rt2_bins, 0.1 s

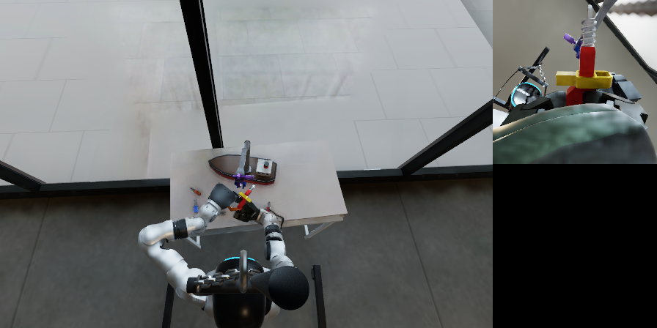R 284 -7 178, -2 12 99, 67 74 -7, 16, tips -28 74 130, -23 92 128, -57 44 58. L 288 53 179, -1 -8 -100, 63 -77 5, 18, tips 22 65 121, 21 85 124, 50 34 46. Camera 26 -8 1100, 42 -2 -91, -2 -100 1

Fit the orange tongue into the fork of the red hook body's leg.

0 128 128 128 128 128 128 255 128 128 128 128 128 128 128 128 128 127 130 137 128 128 128 184 128 128 128 128 128 128 128 128 128
